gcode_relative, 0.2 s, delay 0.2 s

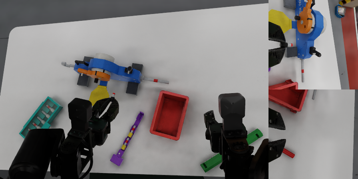R 420 -298 116, 54 4 -84, 8 -100 0, 23. L 447 25 125, 70 -14 -70, -20 -98 -1, 12. Camera 308 -204 862, 23 20 -95, 5 -98 -20

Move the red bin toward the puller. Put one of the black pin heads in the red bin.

T1 G91 G1 X-2.6 Y3.9 Z-2.3 A0.3 B0.1 C0.2 S24.5
T2 G91 G1 X-9.4 Y-57.1 Z-10.0 A-0.2 B0.1 C0.1 S0.0
